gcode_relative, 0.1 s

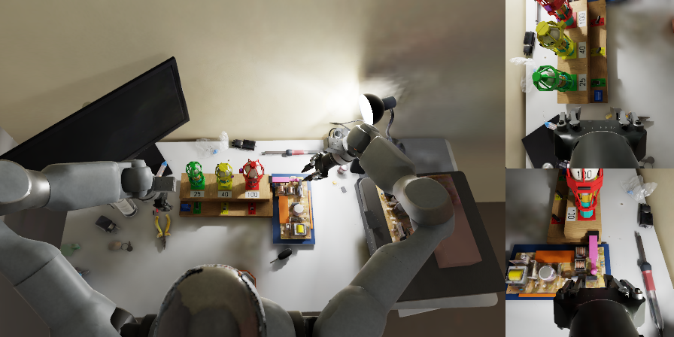R 552 -264 86, 1 51 -86, 100 -3 0, 33. L 443 188 162, 21 -18 -96, -97 4 -22, 58. Camera -20 -39 1305, 44 -3 -90, -2 -100 2

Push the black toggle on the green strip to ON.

T1 G91 G1 X0.0 Y0.0 Z0.0 A0.0 B0.0 C0.0 S34.7
T2 G91 G1 X1.7 Y2.1 Z4.6 A0.0 B-0.4 C0.1 S60.3
